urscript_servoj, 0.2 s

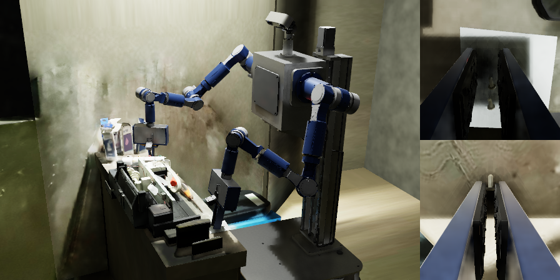R joints -44 80 70 -65 22 107 -49, 517 -278 14, 1 0 -100, 89 -45 1, 4. L joints -109 -72 122 -115 -21 111 -39, 443 368 24, 19 0 -98, 0 -100 0, 13. Camera 940 1678 841, -32 -88 -34, -94 34 0
servoj([-0.7731, 1.3968, 1.2233, -1.1425, 0.3785, 1.8591, -0.8578]) # right
rq_move(242) # right
servoj([-1.9040, -1.2502, 2.1234, -2.0053, -0.3707, 1.9300, -0.6786]) # left
rq_move(218) # left

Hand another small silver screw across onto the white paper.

servoj([-0.7398, 1.3921, 1.2874, -1.1629, 0.3865, 1.9303, -0.7603]) # right
rq_move(254) # right
servoj([-1.9756, -1.2713, 2.0699, -2.0389, -0.4637, 2.0207, -0.6924]) # left
rq_move(207) # left
